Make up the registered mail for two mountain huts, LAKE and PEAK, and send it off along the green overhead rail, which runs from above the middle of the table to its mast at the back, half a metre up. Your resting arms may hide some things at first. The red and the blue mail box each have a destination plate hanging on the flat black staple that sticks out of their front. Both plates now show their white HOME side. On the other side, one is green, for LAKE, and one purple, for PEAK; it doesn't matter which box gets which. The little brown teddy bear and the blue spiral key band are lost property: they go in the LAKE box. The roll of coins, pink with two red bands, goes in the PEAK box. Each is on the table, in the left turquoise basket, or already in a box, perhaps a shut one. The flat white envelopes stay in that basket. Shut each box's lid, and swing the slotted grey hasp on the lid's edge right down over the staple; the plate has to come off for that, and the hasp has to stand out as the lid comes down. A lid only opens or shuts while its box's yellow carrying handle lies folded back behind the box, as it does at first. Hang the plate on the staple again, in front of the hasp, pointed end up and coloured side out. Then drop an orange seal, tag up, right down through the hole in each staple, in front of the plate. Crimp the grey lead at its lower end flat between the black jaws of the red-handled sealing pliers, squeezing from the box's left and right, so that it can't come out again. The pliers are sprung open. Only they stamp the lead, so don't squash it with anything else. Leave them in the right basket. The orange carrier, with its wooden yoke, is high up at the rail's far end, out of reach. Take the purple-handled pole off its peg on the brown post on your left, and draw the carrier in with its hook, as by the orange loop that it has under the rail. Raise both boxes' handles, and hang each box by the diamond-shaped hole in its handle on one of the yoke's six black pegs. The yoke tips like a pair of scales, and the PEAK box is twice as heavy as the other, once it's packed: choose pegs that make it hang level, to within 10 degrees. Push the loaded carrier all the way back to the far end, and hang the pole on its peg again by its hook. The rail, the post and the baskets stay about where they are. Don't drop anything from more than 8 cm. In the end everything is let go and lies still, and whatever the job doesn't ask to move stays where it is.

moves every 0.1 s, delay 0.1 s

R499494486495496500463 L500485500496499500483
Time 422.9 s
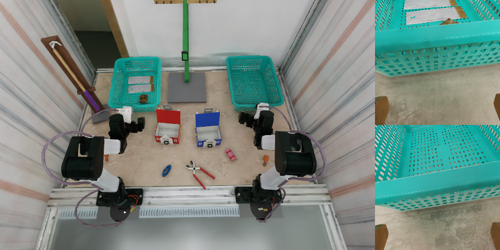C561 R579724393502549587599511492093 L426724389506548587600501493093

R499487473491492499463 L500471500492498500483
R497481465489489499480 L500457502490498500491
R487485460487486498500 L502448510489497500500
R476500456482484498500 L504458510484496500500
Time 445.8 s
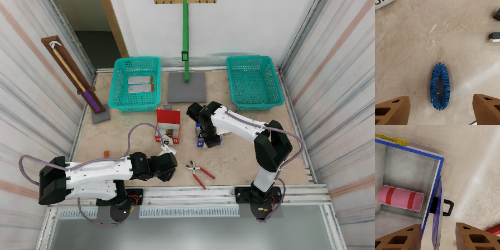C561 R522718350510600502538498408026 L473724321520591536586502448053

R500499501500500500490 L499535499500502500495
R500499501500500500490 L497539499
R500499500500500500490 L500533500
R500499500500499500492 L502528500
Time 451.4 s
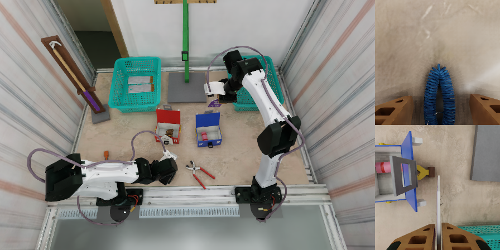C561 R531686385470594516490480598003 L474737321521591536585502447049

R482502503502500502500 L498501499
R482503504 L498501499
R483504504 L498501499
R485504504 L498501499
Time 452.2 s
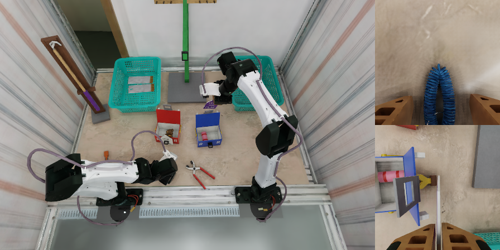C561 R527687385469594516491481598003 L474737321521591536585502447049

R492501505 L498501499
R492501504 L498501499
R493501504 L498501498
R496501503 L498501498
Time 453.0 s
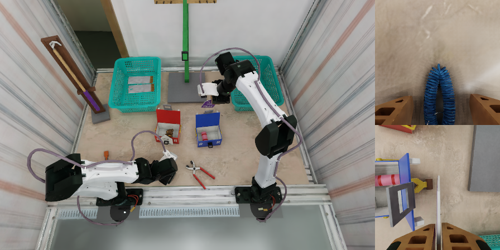C561 R525687386468593518491478597003 L474737321521591536585502447049

L498501499
R500501488 L499501499
R499502478502499499500 L500500500
R500500469503499499500 L500500500499500501495
R501486467508499501500 L500500500499500501495
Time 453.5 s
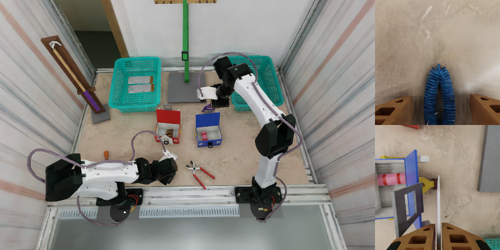C561 R525694380472595512489484598003 L474737321522591536584501446047

R502477470511500502500 L500500500499500501490
R502480471510500502500 L499500500500500501490
R501486471507501499500 L499500500500500501490
R501490471505502497500 L498500500500500501490
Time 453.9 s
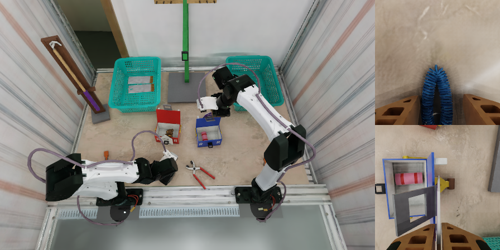C561 R525692370473595518487478597003 L474737321522591536584501446034

R500494472501503495500 L498500499500500501490
R501498472497504493500 L498500499500500501490
R502501476494504492500 L498485503500498501490
R505506478491504491500 L498470507500496500490
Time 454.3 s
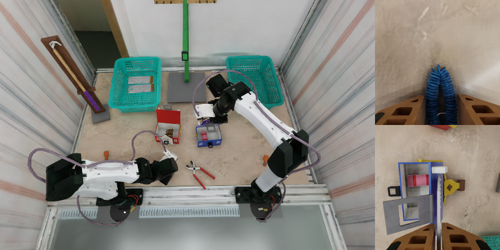C561 R522693363479596517487479597003 L473737321520592535584503446025

R506510480489503490500 L499456510501495500495
R507507486491503492500 L505459511502495496495
R506505489492502494500 L505458518503492495495
R506501492494501496500 L500460524503488497505
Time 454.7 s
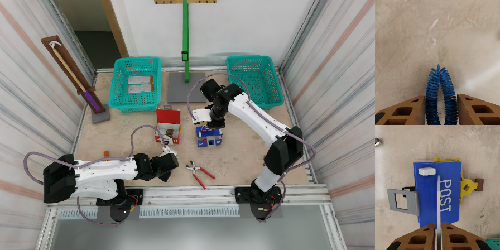C561 R522698360485599509488489599003 L473728324516592536587504450025

R504502493493501497500 L499454530504484497500
R504501494494500497500 L503461524504488496500
R504501495495500498500 L500463525504487497500
R504501495495500499500 L496464527504485499500
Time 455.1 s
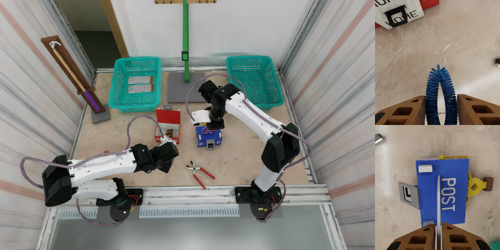C561 R522701360488599505488494599003 L473718330513592537592503460025

R504503495494500499500 L497456533505482498500
R504503495494500499500 L500462527506485497500
R504501494495500499500 L497465530507484498500
R503500494495500499500 L494467533506482499500
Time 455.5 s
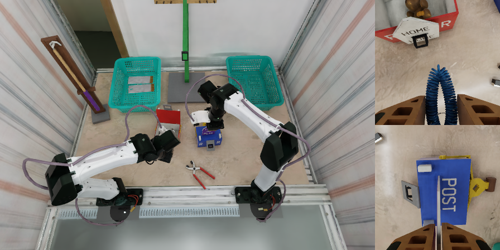C561 R522702360489599504488494599003 L474710337510591540596502471025

R503500494495500500500 L494465539507480498500
R504494490495500500500 L496474545508480497500
R505487486495500500500 L495486547508480498500
R504482482495500500500 L494496549507480498500
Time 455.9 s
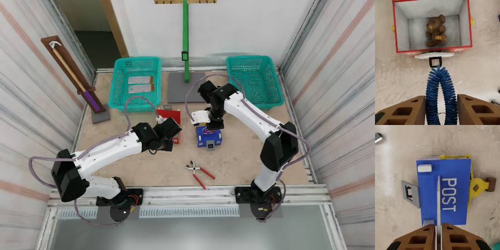C561 R523702359490599503488496599003 L471707349499591541599506490025

R505482478496500500500 L497498550508481497500
R504484476497500501500 L501495551511482495500
R503485474 L505492549512485494500
R504485474 L507490545513487494500
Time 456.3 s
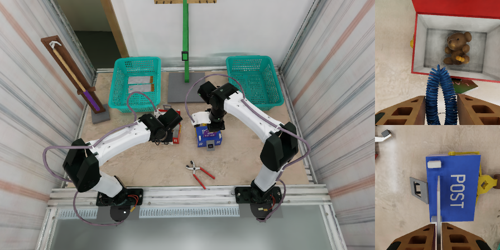C561 R523701356491600501488498599003 L468712359491591540600508505025

R505485476 L506489539512488494500
R505486476 L506487530511491495500
R505488476 L506483524511493495500
R505489476 L506481521511495495500
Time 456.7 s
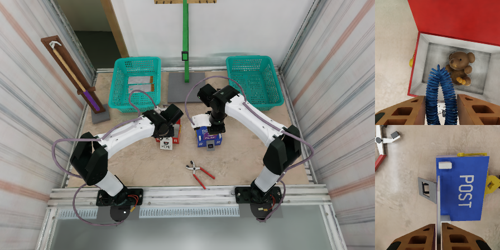C561 R523700352491600500488498599003 L468713363489591541599508510025

R506489477 L505481520510495495500
R505488478 L505482519510496495500
R505488479 L505482519510496495500
R505488480 L505485516508496496500
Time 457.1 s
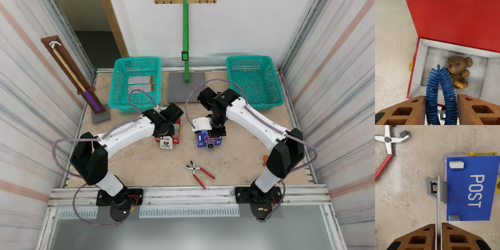C561 R524700349491600500488499599003 L469712365490589544599505512025

R505489483 L503489510506497497500
R505490485 L501493506503498498500
R504490487 L499498501
R504490488 L499499500
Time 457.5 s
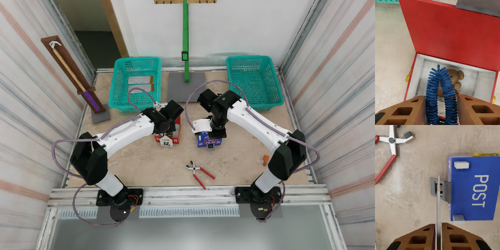C561 R524700347491600500489499599003 L470709368491587548599502515025

R504490488
R504489488
R504491489
R503494492
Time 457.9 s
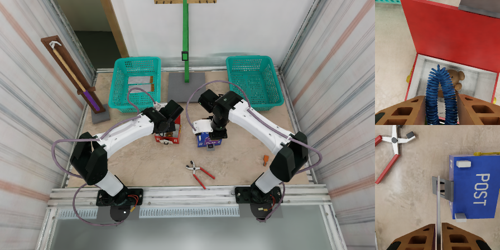C561 R525697346489599501488497599003 L470709368491587548599502515025

R501499495
R500502498
hold
hold
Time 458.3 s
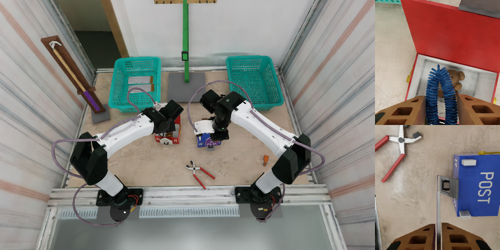C561 R525697344489599500488499599003 L470709368491587548599502515025

hold
hold
hold
hold
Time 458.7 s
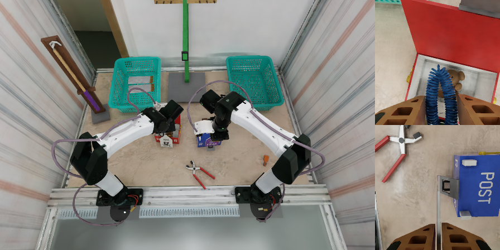C561 R525697344489599500488499599003 L470709368491587548599502515025

hold
hold
hold
hold
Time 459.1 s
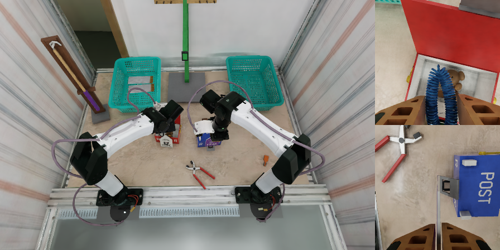C561 R525697344489599500488499599003 L470709368491587548599502515025

hold
hold
hold
hold
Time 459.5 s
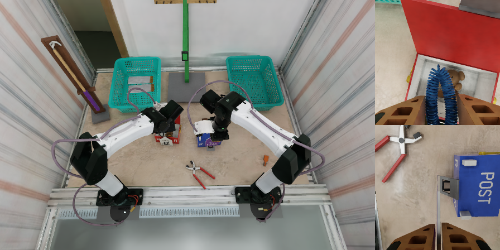C561 R525697344489599500488499599003 L470709368491587548599502515026

hold
hold
hold
hold
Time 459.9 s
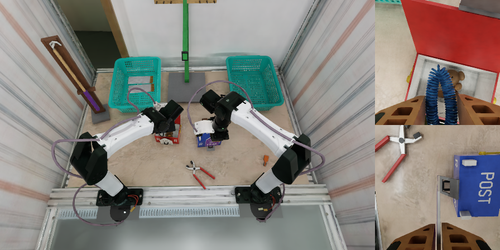C561 R525697344489599500488499599003 L470709368491587548599502515026

hold
hold
hold
hold
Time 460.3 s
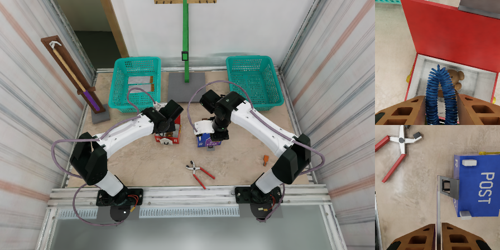C561 R525697344489599500488499599003 L470709368491587548599502515026

hold
hold
hold
hold
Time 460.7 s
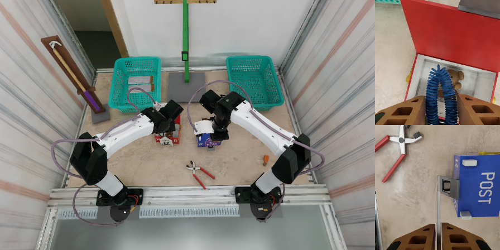C561 R525697344489599500488499599003 L470709368491587548599502515026

hold
hold
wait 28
R500511501 L500510501
R501522502500500499500 L499521503
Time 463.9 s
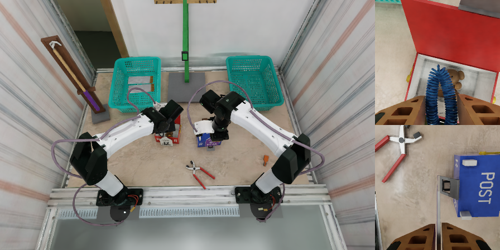C561 R525699344490599499488500599003 L470709368491587548599502515026

R501530502 L499530503
R499529504501501499500 L499538503
R497525506 L501539503
R497521507503501501500 L503538505
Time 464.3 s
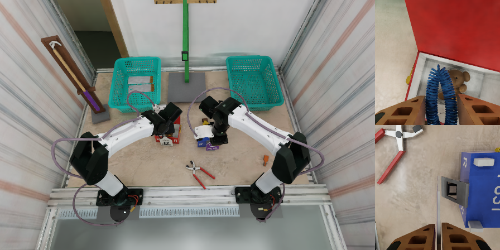C561 R526708343492600497488502599003 L468715368491587548599502516026

R497515506503500501500 L504533504
R498512506503500501500 L503527503
R498511505503501501500 L503520502
R499511504 L502518501
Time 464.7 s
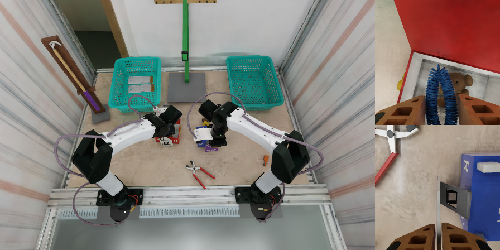C561 R525713344491600498488501599003 L469718369492587549599500516026

R499509504 L500519499
R499507504 L500519499498501502514
R499508504 L499519498498501503514
R500509503 L499517498498501503510
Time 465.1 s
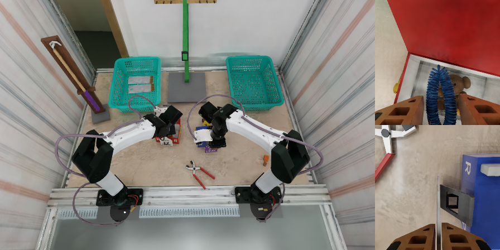C561 R525716344490600498488501599003 L469721369491587548599501516038

R500509503 L500510499
R500505503 L501503500
R500502503
R500501503
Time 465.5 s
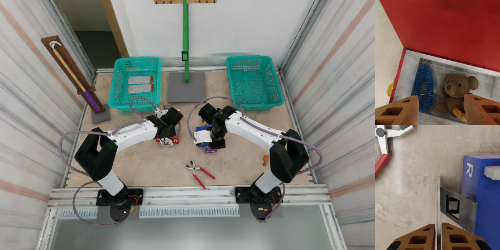C561 R525718344490600498488500599003 L469723369491587548599502515038

R501501502
R501501502
hold
hold
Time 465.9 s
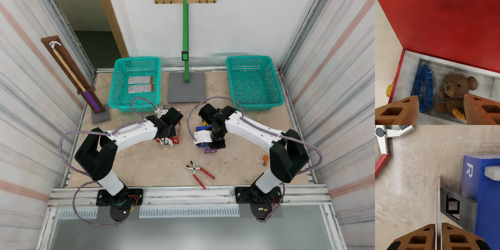C561 R525718344490600498488500599003 L469723369491587548599502515038

hold
hold
hold
R500500502 L499485498500500500495
R501500504 L499470497500500500495
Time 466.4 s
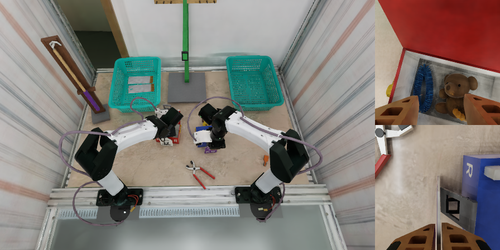C561 R525718344490600498489500599003 L469723369490588547599503515036

R501499505 L500455496500500500493
R501499504 L502455498
R500498506 L502459494500493495500
R499497508501500502500 L499467487496486493500
